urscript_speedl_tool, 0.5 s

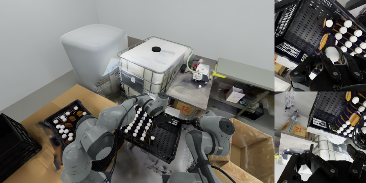R 395 730 378, 0 87 50, -100 -2 5, 87. L 189 887 471, 1 100 -1, -99 1 -14, 37. Camera 1228, 2 73 68, 100 -3 0

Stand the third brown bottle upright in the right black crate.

speedl(in_tool([0.000, 0.000, 0.000, 0.00, 0.00, 0.00]), a=5) # right
rq_move(1) # right
speedl(in_tool([-0.001, -0.071, 0.113, 0.00, 0.00, 0.00]), a=5) # left
rq_move(255) # left
